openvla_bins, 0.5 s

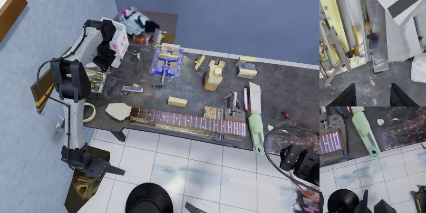R 392 147 479, 22 -5 97, 91 37 -19, 98. L -273 -199 889, -19 40 90, 40 -80 44, 36. Camera 804, 0 -40 -92

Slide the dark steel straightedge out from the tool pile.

128 128 128 128 128 128 255 130 126 131 129 121 119 93
